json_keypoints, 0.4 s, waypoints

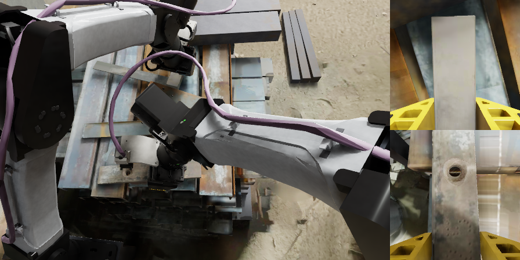R 187 125 24, -12 48 -87, 99 13 -6, 40. L 468 112 16, 34 -5 -94, -18 -98 -2, 31. Camera 52 -2 554, 41 9 -91, 11 -99 -5
{"right": {"points": [201.7, 68.1, 128.4, 157.3, 121.2, 25.8, 216.9, 129.3, 22.0]}, "left": {"points": [427.1, 117.1, 128.7, 462.9, 86.4, 15.4, 472.4, 137.0, 16.4]}}

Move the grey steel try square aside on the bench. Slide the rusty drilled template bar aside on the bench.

{"right": {"points": [200.6, 69.0, 131.6, 181.5, 133.8, 32.0, 201.4, 136.3, 31.8]}, "left": {"points": [425.2, 136.3, 175.3, 464.2, 121.8, 62.2, 467.1, 141.6, 62.5]}}
